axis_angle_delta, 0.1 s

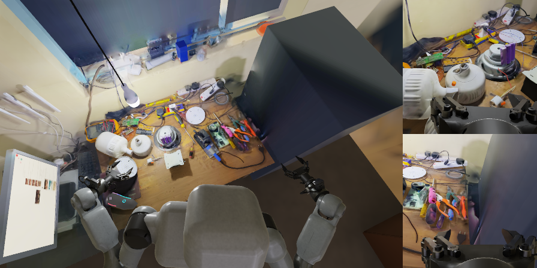R 343 -464 256, 77 28 -57, 45 -87 19, 89. L 287 453 197, 74 -30 -61, -37 -93 1, 89. Camera 64 10 1311, 36 1 -93, 5 -100 0

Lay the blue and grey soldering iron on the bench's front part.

right position: 4.1 2.5 2.6; rotation: -0.63 -0.25 0.74 8.1
